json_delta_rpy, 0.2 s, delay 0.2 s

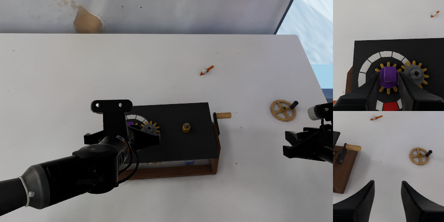R 237 -313 197, 65 14 -75, 20 -98 0, 39. L 272 80 153, 67 -8 -74, -5 -100 7, 27. Camera 2 4 683, 52 -3 -85, -2 -100 2

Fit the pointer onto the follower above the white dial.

{"right": {"grip": 0.40}, "left": {"position": {"x": -5.9, "y": -0.6, "z": 15.4}, "grip": 0.28}}
